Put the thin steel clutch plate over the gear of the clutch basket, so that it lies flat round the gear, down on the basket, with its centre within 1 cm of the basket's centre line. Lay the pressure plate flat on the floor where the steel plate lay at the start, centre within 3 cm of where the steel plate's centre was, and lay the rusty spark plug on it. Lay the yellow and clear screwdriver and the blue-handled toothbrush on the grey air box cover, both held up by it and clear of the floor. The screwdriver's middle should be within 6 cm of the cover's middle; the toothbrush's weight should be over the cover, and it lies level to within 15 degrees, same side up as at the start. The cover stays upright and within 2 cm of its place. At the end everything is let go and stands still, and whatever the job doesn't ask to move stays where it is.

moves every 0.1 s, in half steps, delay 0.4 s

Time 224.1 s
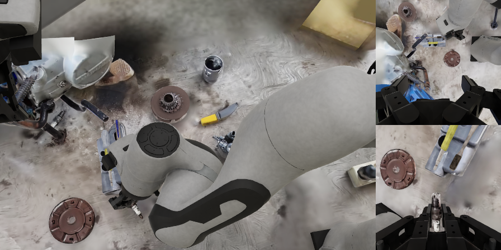C567 R462727295475596487571528565015e565596294 L438626318500600500516500401085e456594205

R432526497500472494490
R429528500502474494490
R426528501505474493490
R418528502507474492490
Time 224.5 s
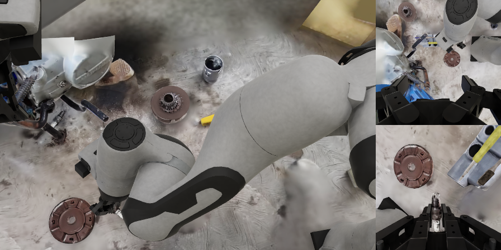C567 R451729292479596480560529574015e558602299 L438626318500600500516500401085e456594205

R429520504509480495490
R425524504509480493490
R429526506511480494490
R436524509511482494490
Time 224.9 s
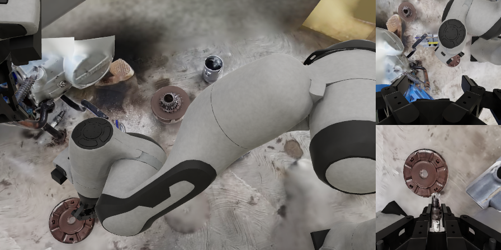C567 R440733290484596477552529580015e550611303 L438626318500600500516500401085e456594205

R440526510510486496490
R450526512510488496490
R462522515510490496490
R472522517510490497490
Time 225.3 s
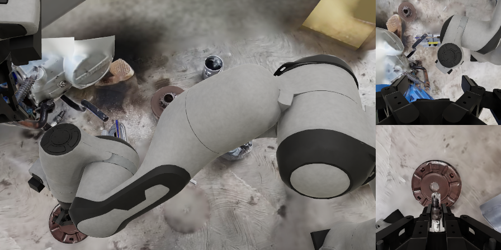C567 R430736288487596477546527585015e542620303 L438626318500600500516500401085e456594205

R480518518510492497490
R486516518510494497490
R492508520510496497490
R496506520510496497490
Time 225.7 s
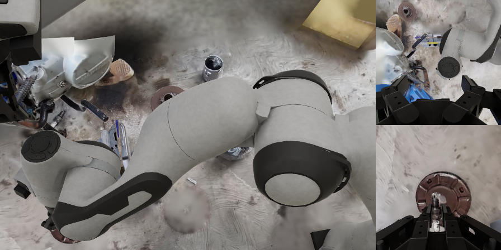C567 R423741287489597477543525587015e536627302 L438626318500600500516500401085e456594205

R499506519510496497490
R499504519510496497490
R499506519510496497490
R499506519509496499490
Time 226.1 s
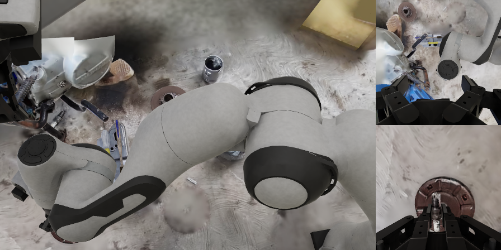C567 R422745286490597477542525587015e534631301 L438626318500600500516500401085e456594205

R499502519509496499490
R499498519509496499490
R499498519509496499490
R499498519509496499490
